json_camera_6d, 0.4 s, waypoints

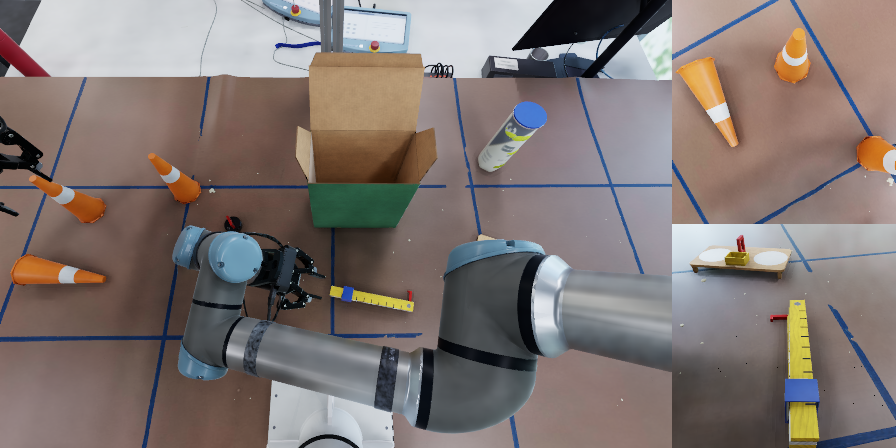R -42 148 742, 74 35 58, -17 92 -34, 46. L -507 -50 519, -1 35 94, 50 -81 31, 68. Camera 796, 1 -35 -94
{"right": {"position": [-0.042, 0.148, 0.742], "rotation": [0.657, -0.155, -0.738, -0.168, 0.924, -0.344], "gripper": 0.046}, "left": {"position": [-0.507, -0.050, 0.519], "rotation": [-0.867, -0.468, 0.170, 0.498, -0.811, 0.307], "gripper": 0.068}}

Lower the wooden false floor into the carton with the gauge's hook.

{"right": {"position": [-0.008, 0.165, 0.767], "rotation": [0.655, -0.146, -0.741, -0.183, 0.921, -0.343], "gripper": 0.046}, "left": {"position": [-0.507, -0.049, 0.519], "rotation": [-0.867, -0.468, 0.170, 0.498, -0.811, 0.307], "gripper": 0.068}}
